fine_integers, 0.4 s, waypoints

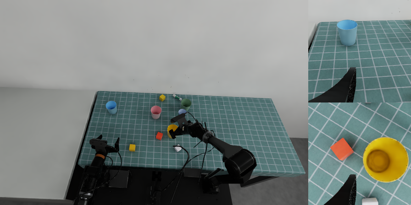R 276 -119 147, 40 26 -88, 54 -84 0, 100. L 177 283 167, 93 -11 -36, -11 -99 3, 100. Camera -184 27 1086, 57 1 -82, 6 -100 3
27603,-11851,14709,-27966,-8249,-7017,9980,17727,28307,16733,25170,-1125,17315,9980

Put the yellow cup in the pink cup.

30229,-9624,8441,-27834,-8407,-7163,9980,17728,28307,16734,25169,-1125,17315,9980
